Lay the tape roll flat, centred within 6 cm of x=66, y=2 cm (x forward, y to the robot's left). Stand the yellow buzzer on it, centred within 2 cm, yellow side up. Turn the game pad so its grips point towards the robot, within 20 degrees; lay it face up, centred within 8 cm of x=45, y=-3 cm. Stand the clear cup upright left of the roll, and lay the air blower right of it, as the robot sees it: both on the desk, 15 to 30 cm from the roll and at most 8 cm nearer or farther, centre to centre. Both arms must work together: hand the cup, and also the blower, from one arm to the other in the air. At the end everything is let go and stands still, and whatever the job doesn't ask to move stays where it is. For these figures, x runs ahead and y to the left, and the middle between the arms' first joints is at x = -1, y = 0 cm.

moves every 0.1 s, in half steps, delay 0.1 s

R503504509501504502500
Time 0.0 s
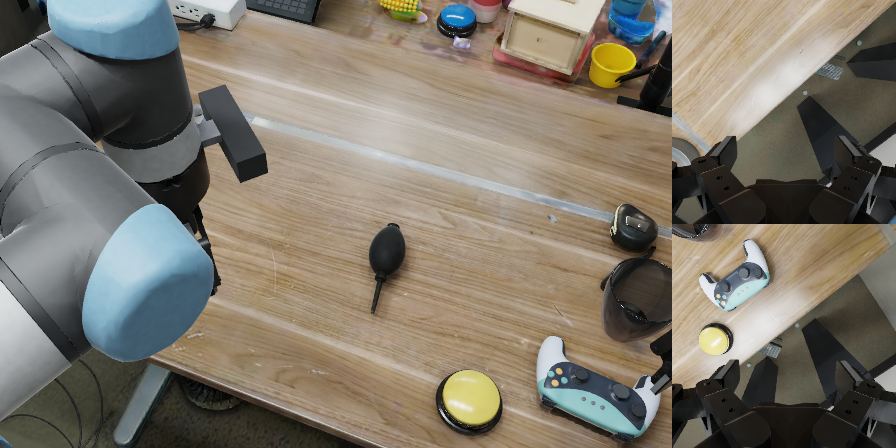C554 R577645302498600499548500412085 L463642345500600498544498410085

R512514534503514509500
R526532567505528519500
R542552599505540532500
R556570620506552540500
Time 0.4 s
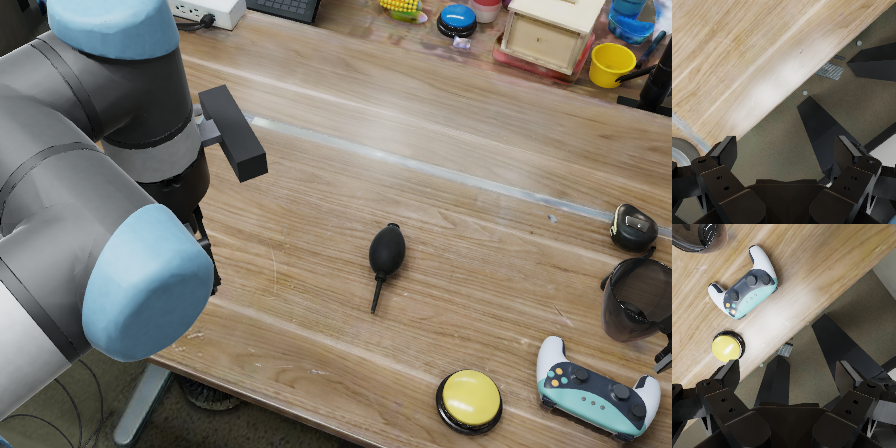C554 R580648310491600502538505408085 L463642345500600498544498410085

R565584634506558545500
R572598635503564548500
R572606629501562549500
R571606613498560548500
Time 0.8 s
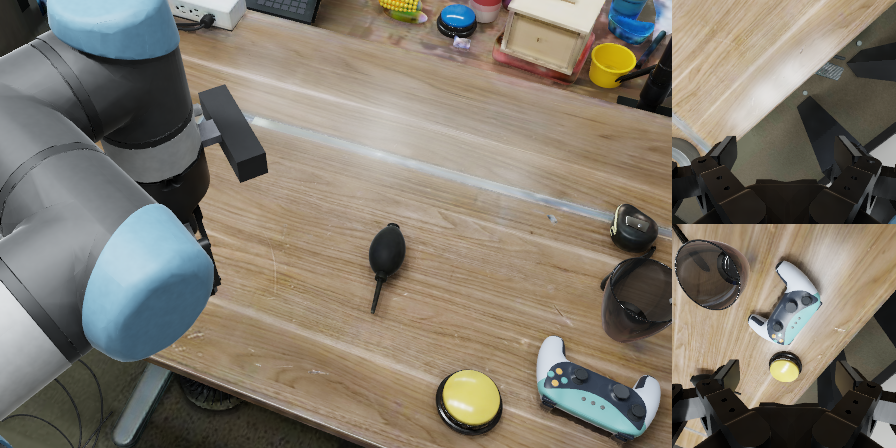C554 R592664333466593513500514401085 L463642345500600498544498410085

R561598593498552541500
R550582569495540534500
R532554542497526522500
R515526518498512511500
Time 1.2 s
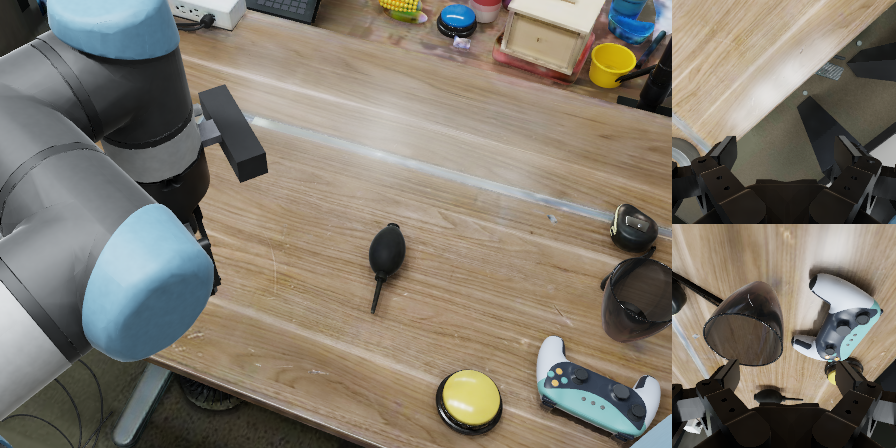C554 R602680349450583524468508406085 L463642345500600498544498410085

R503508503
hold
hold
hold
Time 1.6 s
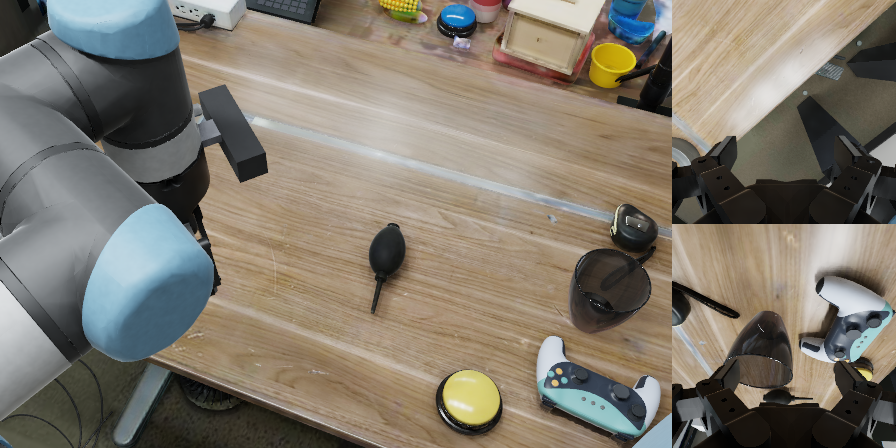C554 R603682351449582526464507407085 L463642345500600498544498410085

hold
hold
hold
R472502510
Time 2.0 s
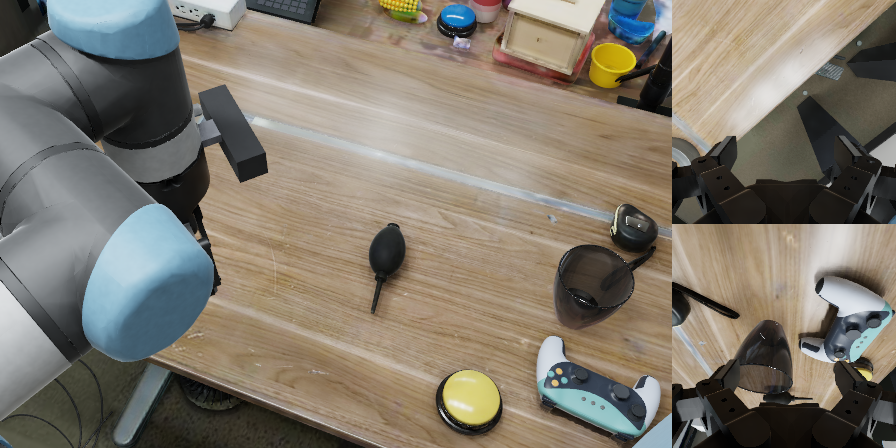C554 R603682351448582526464507407085 L463642345500600498544498410085

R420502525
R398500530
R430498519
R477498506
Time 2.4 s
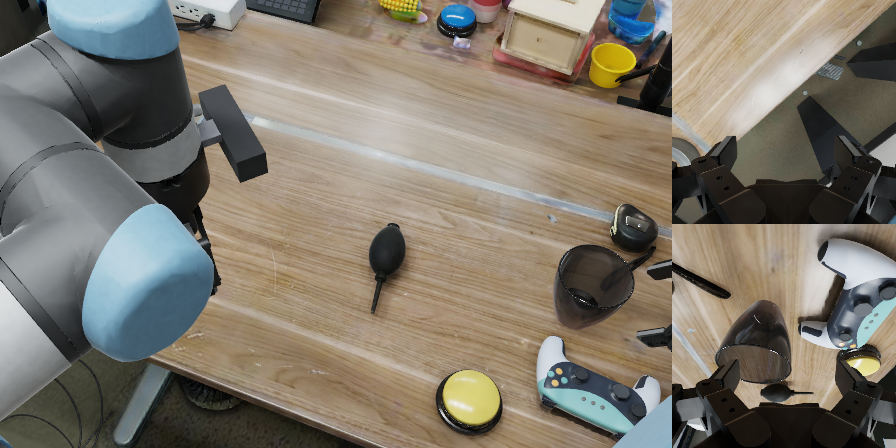C554 R591682354448582525464506407085 L463642345500600498544498410085

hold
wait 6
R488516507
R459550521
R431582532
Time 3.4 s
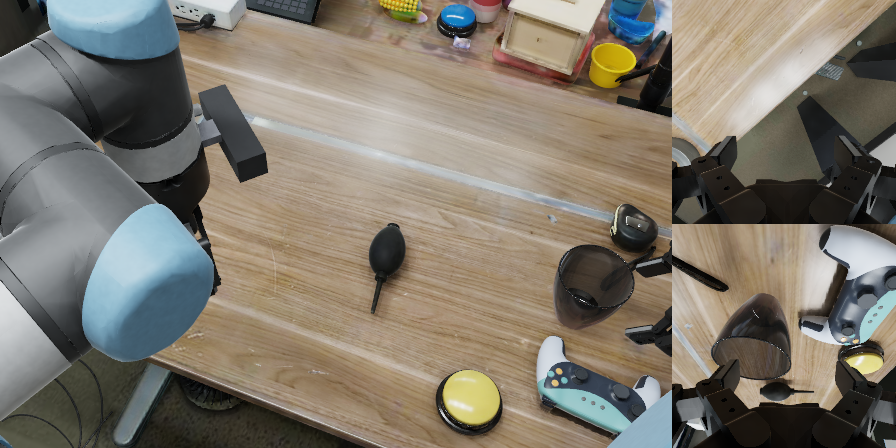C554 R589684355448582526464507407085 L463642345500600498544498410085

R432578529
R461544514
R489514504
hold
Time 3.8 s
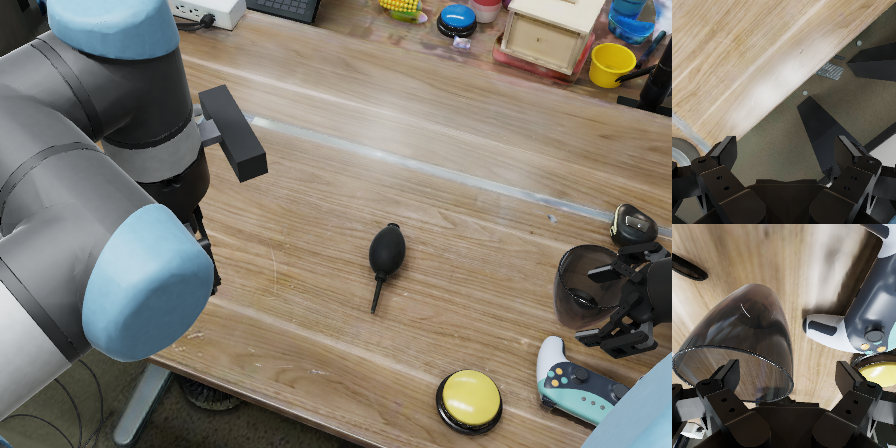C554 R579694360449582526464507407085 L463642345500600498544498410085

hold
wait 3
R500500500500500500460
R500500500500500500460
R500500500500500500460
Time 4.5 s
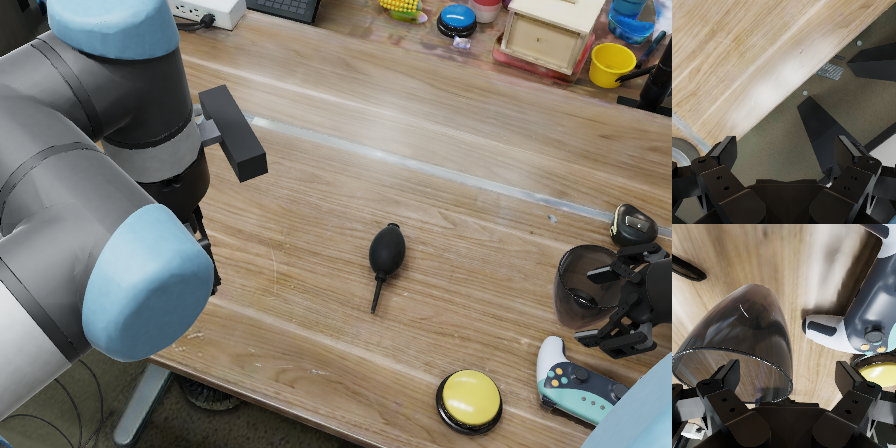C554 R579695360448582526464506407077 L463642345500600498544498410085

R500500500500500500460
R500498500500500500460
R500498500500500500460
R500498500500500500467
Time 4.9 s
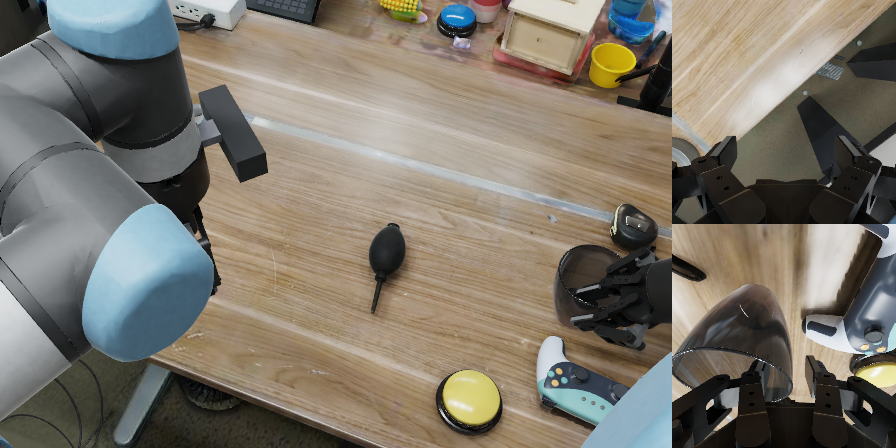C554 R579695360448582525464506407025 L463642345500600498544498410085

R500498500502500499482
R500498500502500499493
R500498500500500500493
R500486500500500500493
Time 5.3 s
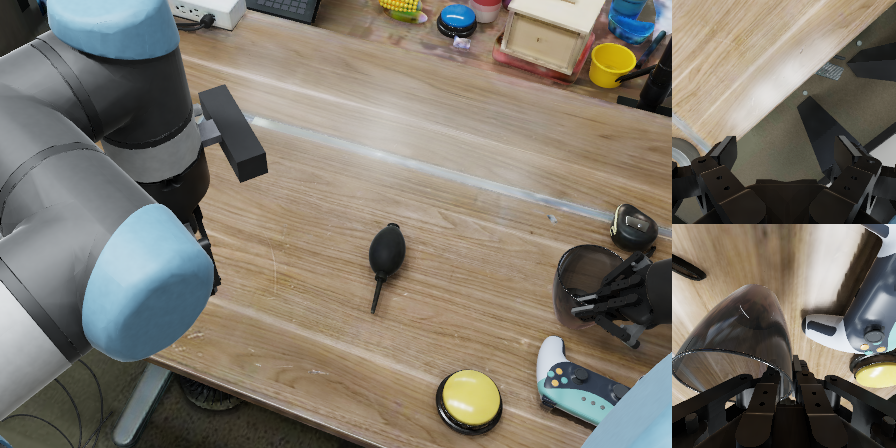C554 R579695359448582526464507407007 L463642345500600498544498410085

R500476500
R489456506502482499493
R479442512500466500493
R453432528502454499493
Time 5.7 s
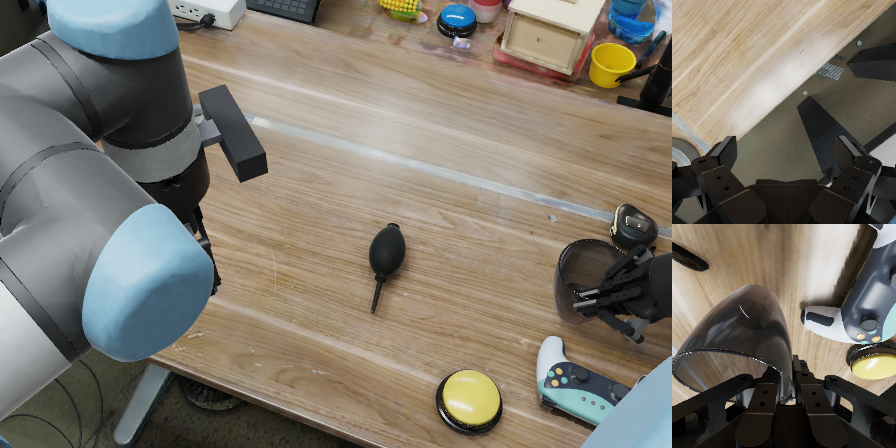C554 R578690360447581523469506405007 L463642345500600498544498410085

R433436537500454500493
R449462529500470500493
R479486514499486498493
hold
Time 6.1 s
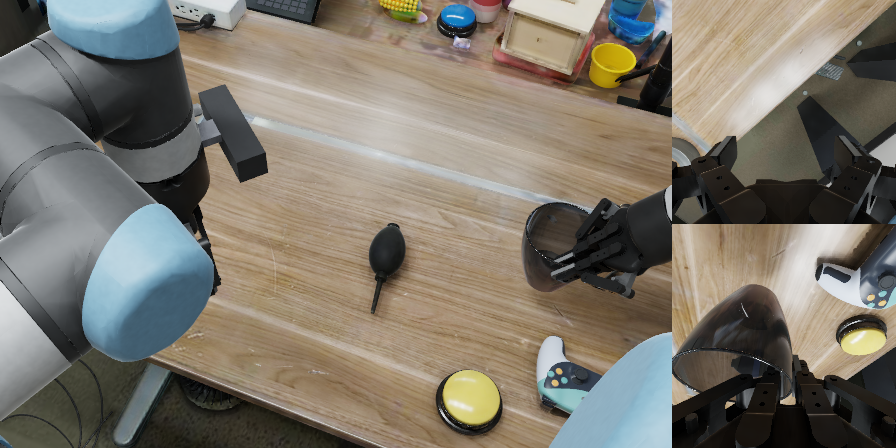C554 R569680365443581510493507400007 L463642345500600498544498410085

hold
hold
hold
R485500516
R448494561500494500494
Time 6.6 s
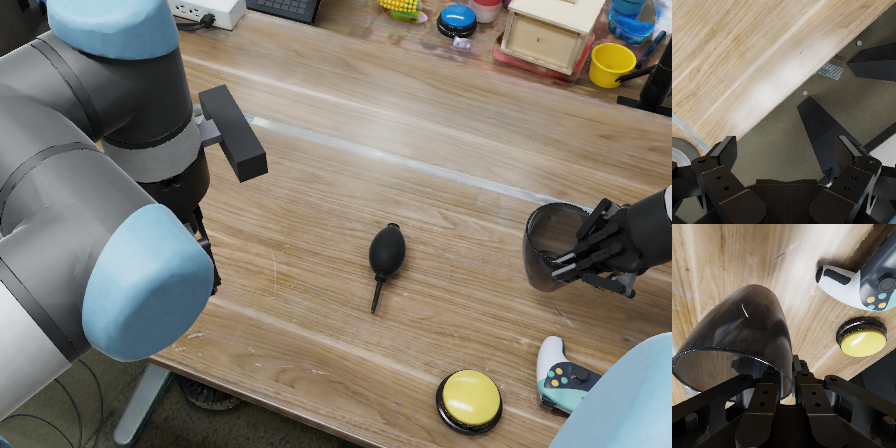C554 R569680365443582510493507400007 L463642345500600498544498410085

R389486621499486498494
R320480667499480498494
R259480681499478498494
R325488617500486500494
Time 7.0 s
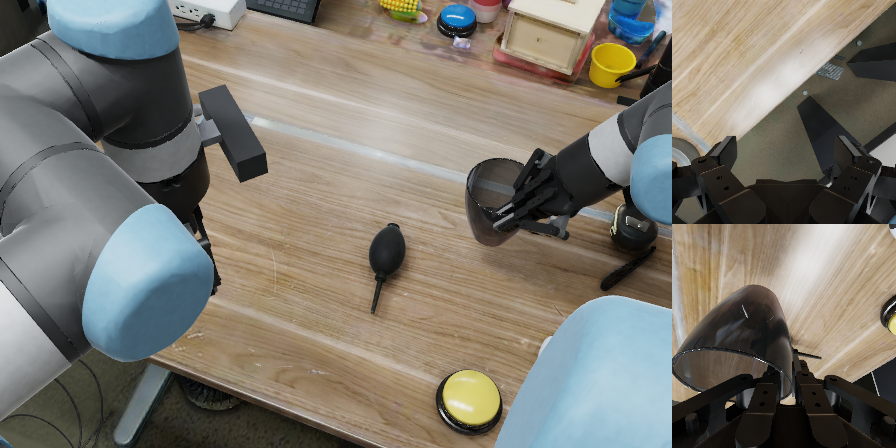C554 R547677387444583504501506400007 L463642345500600498544498410085

R308492597500484500494
R284496580498484501494
R307496572498486501494
R344500539498490501494
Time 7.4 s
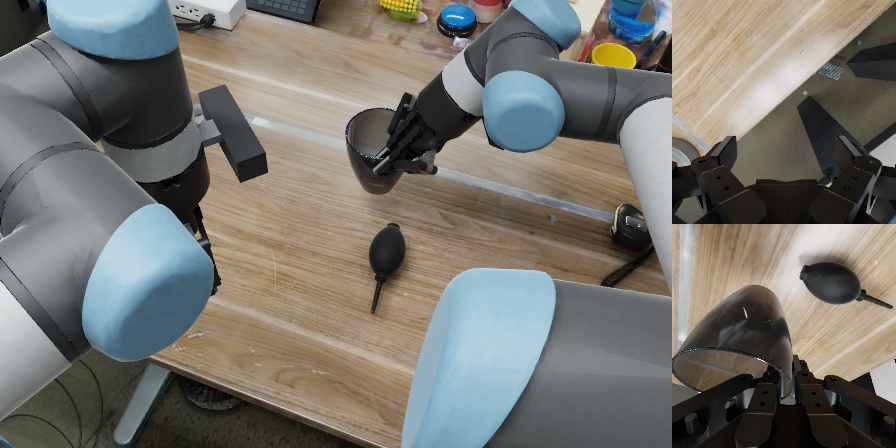C554 R509676406444583498512506401006 L463642345500600498544498410085

R397500520501494502494
R412500517501494502494
R476500504
hold
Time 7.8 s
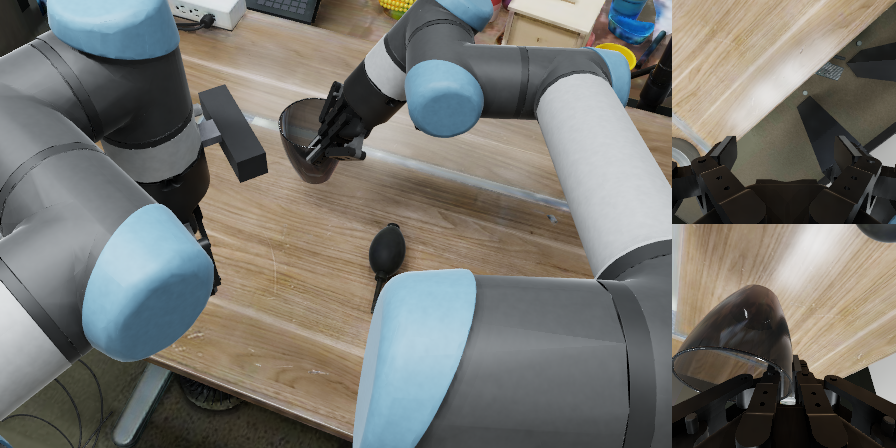C554 R491676410443582496516506401006 L463642345500600498544498410085

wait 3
L507500508499500498500
L529498532497504492500
L558498571496506482500
L583500612494510472500
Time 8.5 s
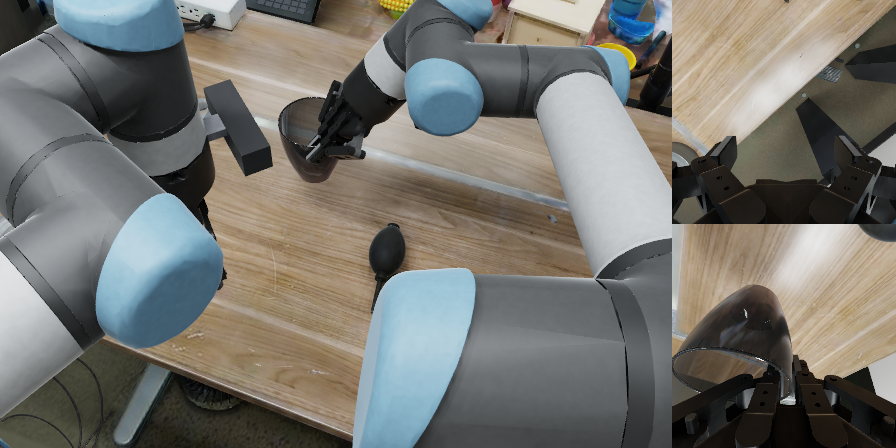C554 R491676410443582496516506401006 L466642349503600497543496410085

L594508653495512463500
L592520690500516460500
L577536719505516456500
L552554732512518455500
